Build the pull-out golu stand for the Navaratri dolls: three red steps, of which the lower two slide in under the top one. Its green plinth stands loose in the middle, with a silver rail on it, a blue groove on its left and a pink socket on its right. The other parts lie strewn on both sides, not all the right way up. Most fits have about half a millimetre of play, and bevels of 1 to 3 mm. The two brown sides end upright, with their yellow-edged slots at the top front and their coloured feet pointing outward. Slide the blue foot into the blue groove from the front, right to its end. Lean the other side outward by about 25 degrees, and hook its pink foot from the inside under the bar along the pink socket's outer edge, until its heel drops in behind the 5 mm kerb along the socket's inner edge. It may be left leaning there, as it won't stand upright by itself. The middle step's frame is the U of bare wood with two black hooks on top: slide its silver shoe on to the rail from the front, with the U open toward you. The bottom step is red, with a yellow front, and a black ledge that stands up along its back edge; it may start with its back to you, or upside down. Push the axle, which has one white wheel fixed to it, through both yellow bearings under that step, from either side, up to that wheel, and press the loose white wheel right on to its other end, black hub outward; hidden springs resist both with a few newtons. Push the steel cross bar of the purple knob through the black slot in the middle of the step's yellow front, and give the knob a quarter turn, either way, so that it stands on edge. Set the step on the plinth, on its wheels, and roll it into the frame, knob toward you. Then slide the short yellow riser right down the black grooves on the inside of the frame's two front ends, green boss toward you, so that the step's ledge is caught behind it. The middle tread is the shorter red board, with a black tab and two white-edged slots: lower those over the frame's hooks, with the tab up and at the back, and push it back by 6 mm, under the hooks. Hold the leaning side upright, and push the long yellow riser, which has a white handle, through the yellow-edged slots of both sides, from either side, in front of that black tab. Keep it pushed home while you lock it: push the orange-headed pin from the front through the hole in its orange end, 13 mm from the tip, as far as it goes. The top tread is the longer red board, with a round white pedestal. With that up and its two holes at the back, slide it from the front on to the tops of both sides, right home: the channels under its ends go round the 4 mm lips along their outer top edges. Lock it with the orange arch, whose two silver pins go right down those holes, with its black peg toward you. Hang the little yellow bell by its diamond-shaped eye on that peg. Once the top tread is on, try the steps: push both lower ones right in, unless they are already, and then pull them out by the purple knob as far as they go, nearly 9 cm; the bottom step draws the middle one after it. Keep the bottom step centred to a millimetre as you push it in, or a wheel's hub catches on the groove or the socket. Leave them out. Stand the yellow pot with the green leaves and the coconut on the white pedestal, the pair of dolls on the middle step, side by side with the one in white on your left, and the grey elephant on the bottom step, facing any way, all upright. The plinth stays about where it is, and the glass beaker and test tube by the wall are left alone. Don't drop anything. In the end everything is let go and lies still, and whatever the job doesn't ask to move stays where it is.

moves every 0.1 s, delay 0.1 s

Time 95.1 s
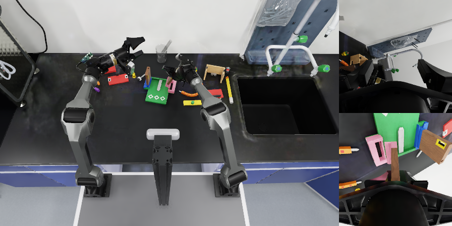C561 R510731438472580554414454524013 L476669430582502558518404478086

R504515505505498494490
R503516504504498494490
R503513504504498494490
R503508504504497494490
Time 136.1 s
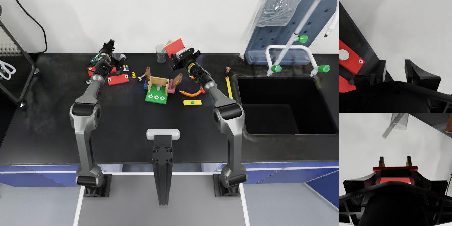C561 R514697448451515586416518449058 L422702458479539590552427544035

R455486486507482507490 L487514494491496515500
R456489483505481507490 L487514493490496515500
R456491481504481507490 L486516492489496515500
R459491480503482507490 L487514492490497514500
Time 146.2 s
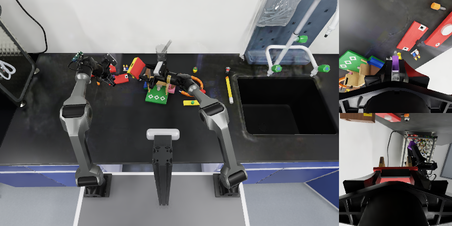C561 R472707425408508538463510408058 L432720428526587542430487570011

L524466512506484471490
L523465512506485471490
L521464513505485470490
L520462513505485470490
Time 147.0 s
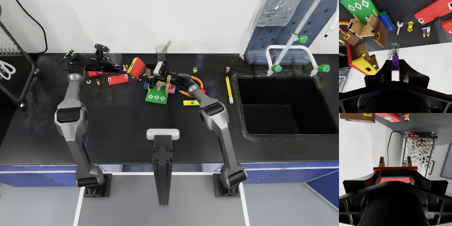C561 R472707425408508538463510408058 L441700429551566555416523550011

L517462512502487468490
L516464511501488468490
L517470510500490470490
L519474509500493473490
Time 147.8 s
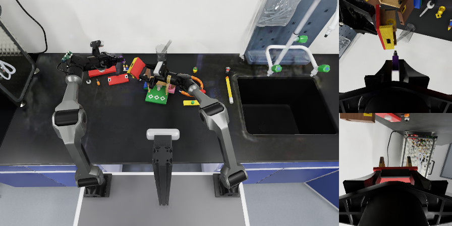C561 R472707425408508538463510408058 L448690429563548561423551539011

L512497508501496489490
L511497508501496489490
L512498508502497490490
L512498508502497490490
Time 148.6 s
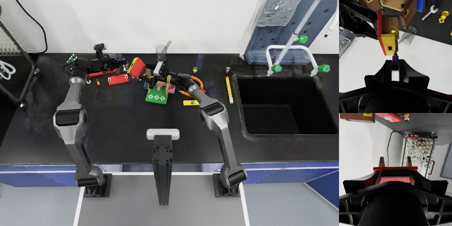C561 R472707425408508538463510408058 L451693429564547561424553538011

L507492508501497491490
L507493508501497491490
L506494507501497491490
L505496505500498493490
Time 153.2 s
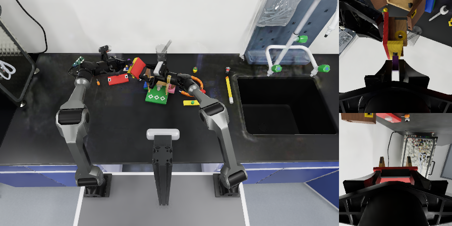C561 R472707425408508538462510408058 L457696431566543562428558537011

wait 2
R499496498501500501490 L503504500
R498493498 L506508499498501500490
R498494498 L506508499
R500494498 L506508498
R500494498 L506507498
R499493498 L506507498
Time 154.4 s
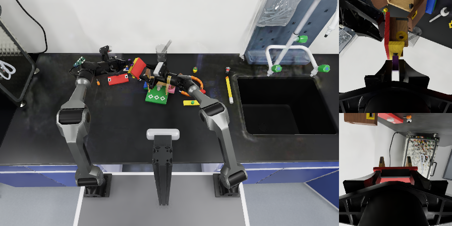C561 R473708425409508542459511409058 L457697431565544562427558536011

R497492497507507500490 L503498498494492500490
R497491497510509499490 L504496500492489499490
R497492498512511498490 L503497501490487498490
R497493498513511497490 L503498501489486497490
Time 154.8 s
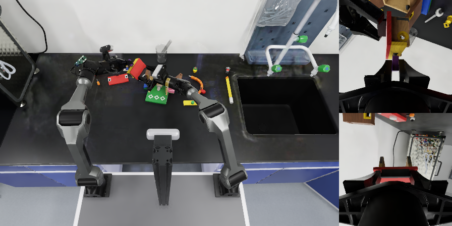C561 R472708424413505549451512413058 L458696431559549564422555530013

R497494498514511495490 L503499500489485496488
R498494498515511495490 L503500500489485496487
R498494498515510494490 L503500500489485496486
R498494498516510494490 L504499500489485496485
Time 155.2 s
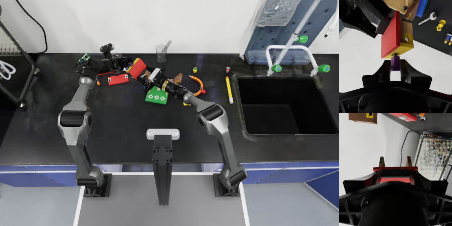C561 R471708423420503561441517421058 L458696431551556565419556517017

R497492497517509494490 L504502498488485496484
R497490496518509495490 L505506498488485496483
R496493496518509494490 L505506498488485496490
R497496496517508493490 L504504498489485496490
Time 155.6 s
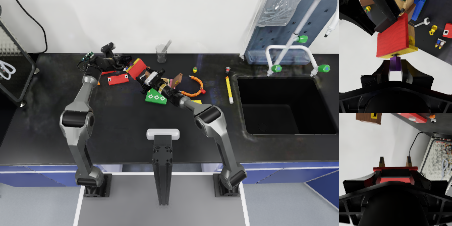C561 R471709423429500570432523431058 L458696431543562566417555502020

R497495496518508493490 L504503498489485496490
R497494496518508494490 L504502498489485497490
R496493495518508494490 L504501498490485498490
R495493495519508494490 L503501498490485498490
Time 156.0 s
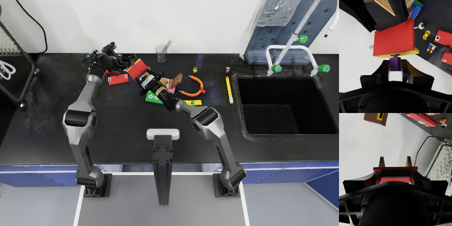C561 R471710423437498578425530441058 L458697431535569564417554487021

R494491496519508494490 L502502499491485498490
R494489496519508496490 L501500501493486500488
R492489495516506498490 L496494505498489503500
R492487494515504499490 L496492505500491504500
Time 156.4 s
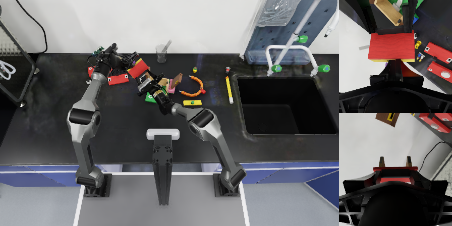C561 R471711424447492585421541454058 L459699429528577558422553467000

R500500500500500500490 L500500500500500500500
R500500500500500500490 L500500500500500500500
R499498500 L499499501
R498495498505498498490 L496495504503499502500
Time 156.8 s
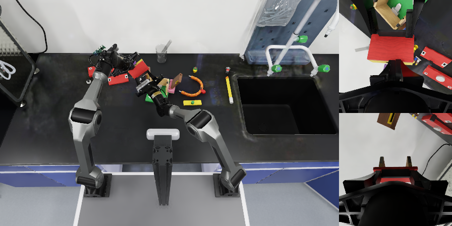C561 R472712424452495587418537457058 L461702427529580553423552463000

R495494497506497497490 L495491507505498502500
R494494496507496497490 L495489507506498502500
R493494496507496497490 L494489508506498502500
R494494496507496497490 L495489508506498502500
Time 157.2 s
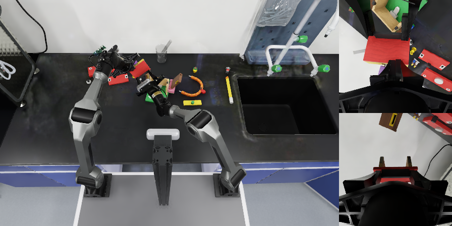C561 R472712424452495588418537457058 L461702427529580553423552462000

R494495496506496498490 L495490507506499502500
R494495496505497499490 L497491506505499501500
R495497497503498500490 L498493504503499501500
R496499497 L499497502
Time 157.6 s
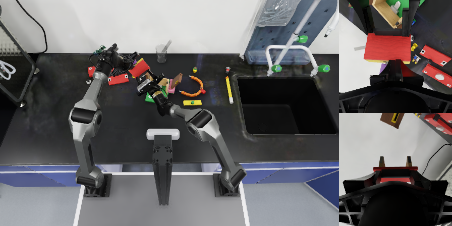C561 R472711424450492586420541457058 L460700429527578556423553464000

R497499498
R498500498
L501501498
L501501498
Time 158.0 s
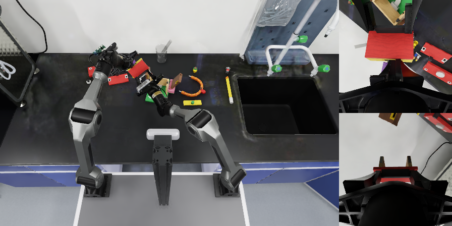C561 R471710423449491585420541457058 L459699429526578558423552464000

L501501498
L501501499
L501501499
L501501499
L501501499
hold
L498498495
L495495491
L494491488
R502500502 L494488486
R502502498 L495488488499499501500
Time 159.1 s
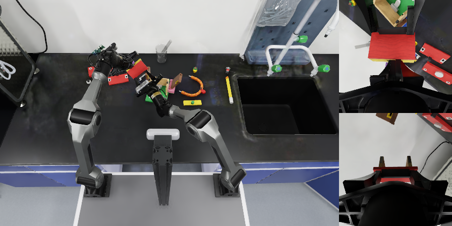C561 R470710422448491585420541456058 L459697427526578557423552464000

R503503494 L497491490499498503500
R503506490 L498493493500497504540
R502508489 L498493496501496505540
R502509491 L497491498502497504528
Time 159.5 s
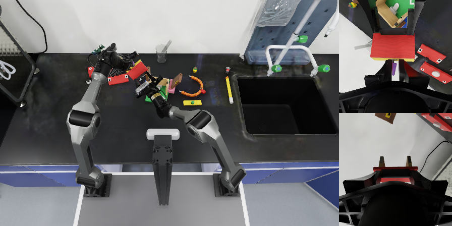C561 R470711420448490585420541456058 L459696424523580556423550461032

R503508493 L496493499502497504508
R503508494 L496496499501497505500
R503508493 L496498499500496505500
R502507495 L496498499500497504500
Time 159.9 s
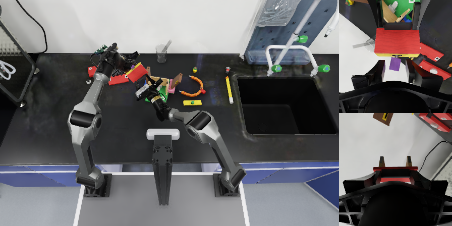C561 R470712417448490585420541456058 L460695424519580557422547459039

R502507498 L495500499500497504500
R502507501 L495501500501496505500
R503506502 L495501500501497505500
R503506502 L494501500500498504500
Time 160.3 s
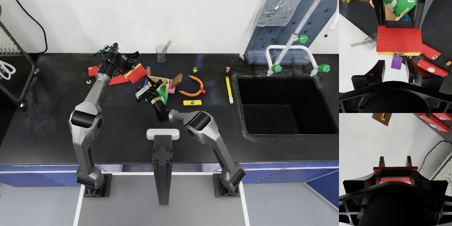C561 R470712417448490585420541456058 L460695423515580558422546457039

R503507502 L494501501500499503500
R503507502 L493501501
R503507501 L493500501
R502506501 L494500501
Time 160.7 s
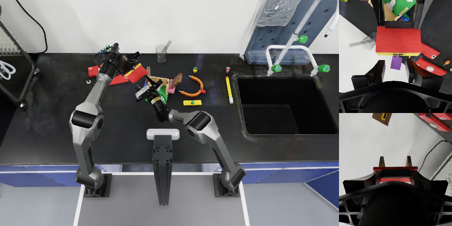C561 R470712417448490585420541456058 L460695423514581558422545456039

R502506502 L496501501
R502505502 L497500501
R502504501 L498500500
R501503501 L498500500
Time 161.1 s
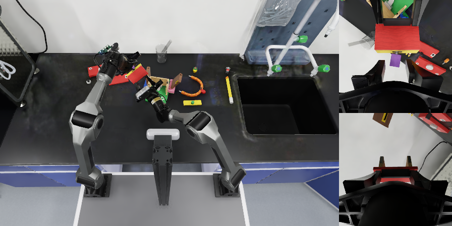C561 R471713417449490585420541456058 L459695423513581558421544456039

hold
hold
hold
hold
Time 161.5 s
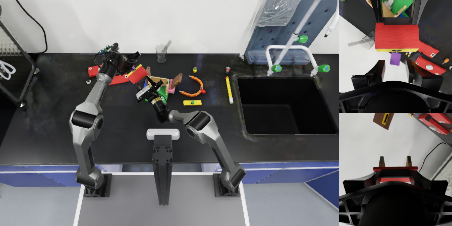C561 R471714417449491585420541456058 L459695423513581558421544456039

hold
L497504505501499500500
L493508509501498500500
L494511512502497499500
L495513514502497499500
L498511511
L500510510
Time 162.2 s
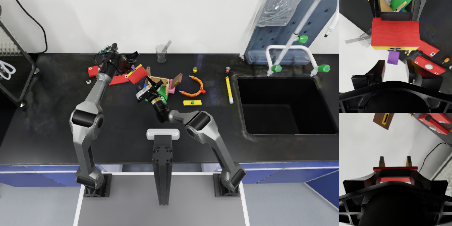C561 R471714417449491585420541456058 L458698426511580559423545455039

L501508509
L501505508
L501504509
L501503509
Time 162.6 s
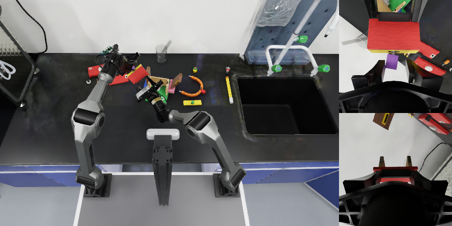C561 R471714417449491585420541456058 L458701428511581558423544454039

L502502506
L503502502501501500500
L503500501501501500461
L502501501500501500461
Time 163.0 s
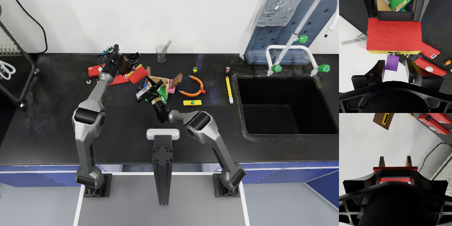C561 R471714417449491585420541456058 L458702428511580558423544454024

L501500501501500500476
L501500501501500500479
L501501501500500500479
L501500501501500500479
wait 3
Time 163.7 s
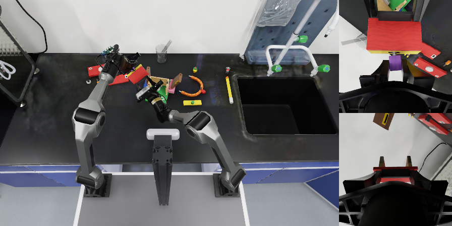C561 R471714417449491585420541456058 L458702429511580558423544454022

hold
hold
L500499499
L501498498501500501490
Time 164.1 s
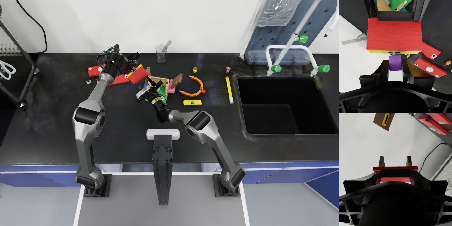C561 R471714417449491585420541456058 L458702429511580559423544454022

L501497498
R499498499 L501497498502500501490
R499498499 L501497498
L502497498502500501490
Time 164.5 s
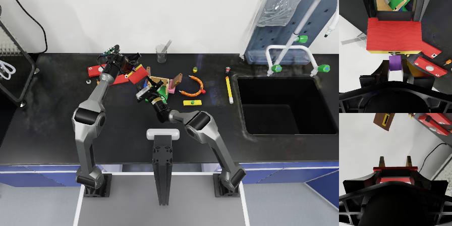C561 R471714417449491585420541456058 L458702429510579560422544455022

L502498498
L503499498501500501490
L504500498
L505502497
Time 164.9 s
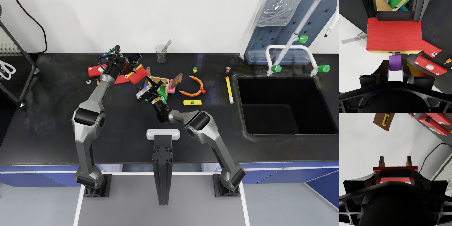C561 R471714417449491585420541456058 L458702429509579561422544455022

R498493498501500501490 L506506496
R497487497503499502490 L508509495498501500490
R497484497504499502490 L509511494496501500490
R497480497504499502490 L509513493495501500490
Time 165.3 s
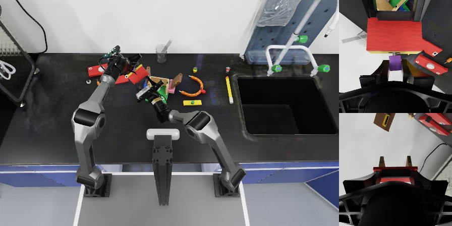C561 R471715417449491586420541457058 L459702429508578562422544456022

R497481497504499502490 L509513494495501500490
R497482497504499502490 L508512494495501500490
R498487498503499502490 L505510495496501500490
R498491499 L503508496497501500490
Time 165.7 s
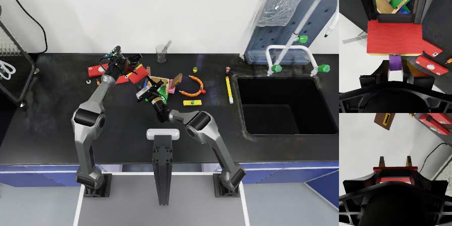C561 R471714417449491586420541457058 L459702428509578562422544456022

R499493499502499501490 L503506497
R499494500 L502505497498501501490
R499497500501500500490 L501504498
R499500499 L501503499
R499502499500500500490 L501502499
R500501500 L501502499
L501503499
L501503500
L501503500
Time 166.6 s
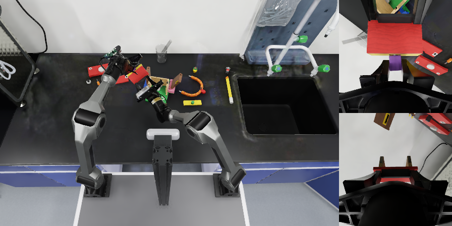C561 R471714417449491586420541457058 L459702428508578562422544456022

L501503500
L501502499
L501502499
L500502499
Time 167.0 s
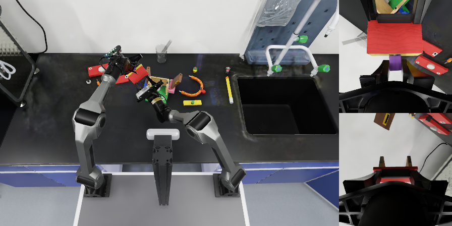C561 R471714417449491586420541457058 L459702428508579561421543456022

L500502499
L500502499
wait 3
R498495499501499500490 L502505498
R497491498502499501490 L504508497498500500490
R497487497503499502490 L505510497497500500490
R496483497504499502490 L506511496497500499490
R497484498504499502490 L506511496497500500490
R498484498504499502490 L506510496497500500490
R499484499502497502490 L504507497499502499490
R501484500500495502490 L503505498501504498490
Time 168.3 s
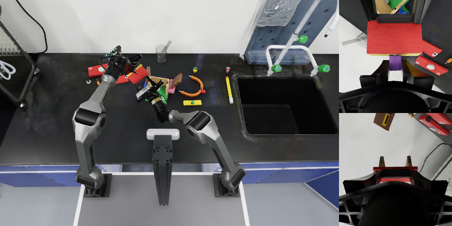C561 R471714417449492586420541456058 L459703428508579561421543456022

R500484499500495502490 L503504498502504498490
R501482499500494503490 L505502498503505498490
R501481499500494504490 L505501498503506498490
R502481499499493504490 L505501498504507498490
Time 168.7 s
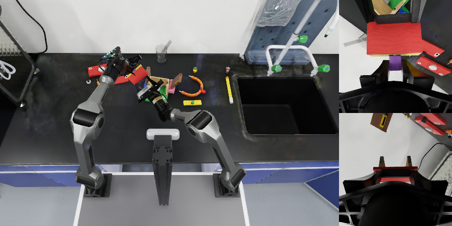C561 R471715417444494583422539450058 L459703428512577563420545461022

R502481499498492504490 L505502498504507498490
R502482499500495504490 L505502498503505498490
R501482499501497504490 L505502498502503498490
R500481498503499504490 L506505498500502499490
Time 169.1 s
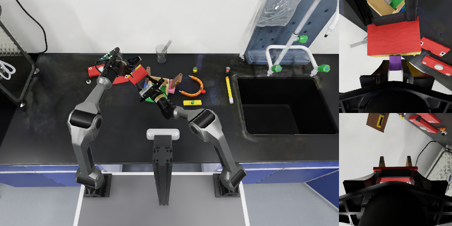C561 R471715417440497580425536445058 L459703428517574565418547467022

R499480497503499504490 L507507497498501499490
R499480497503499504490 L507507497
R499480498503499504490 L507507497
R499480498503500504490 L507507497
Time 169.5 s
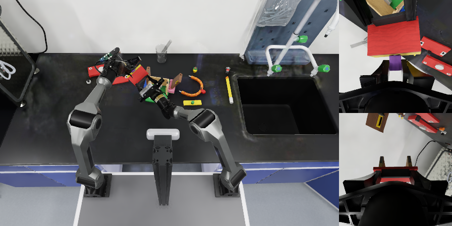C561 R471715417439497579425536444058 L459704428517574565418547468022

R500480498503500504490 L507507497
R500480498503500504490 L507507497
R500480499503500504490 L507507497
R500481499503500504490 L507507497
R500482499503500504490 L506506497
R500483498503500503490 L505506497
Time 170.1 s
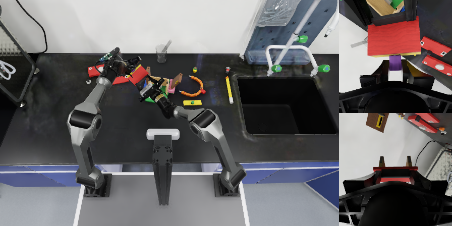C561 R471715417439497579425536444058 L459703428517574565418547468022

R499484498503500503490 L504506497
R498486498503500503490 L504506497
R498487498504499503490 L503506497
R498488498504499502490 L502507497
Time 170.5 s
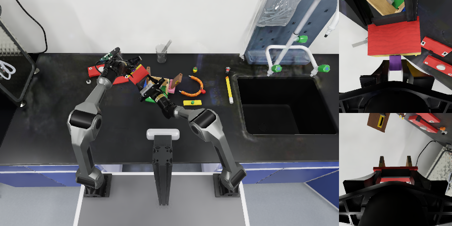C561 R472714418440497580425535444058 L460703429518573566418548468021

R498488499503499502490 L502507496
R498490499503499502490 L502507496497501501490
R498491499503499502490 L502508496497501501490
R498492499 L502509496497501501490
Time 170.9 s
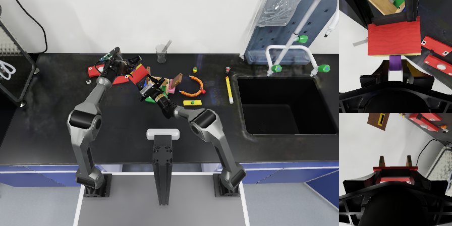C561 R472713418440496580424535445058 L460702429518572567419549469021

R498494499 L502510496496501501490
R498496500 L502511496496501501490
R498497500 L502512496496501501490
R499497500 L502512496496501501490
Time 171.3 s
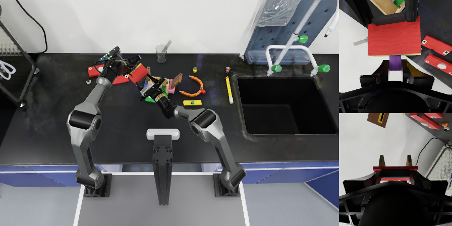C561 R472712417440494579424535445058 L459702429518572567419549469021

R499498500 L503512496496501501490
L503513495495501501490
L503513495495501501490
L503513495495501501490
L503513495495501501490
R501503503 L500505498497501500490
R503506506501500501490 L498498502499501499490
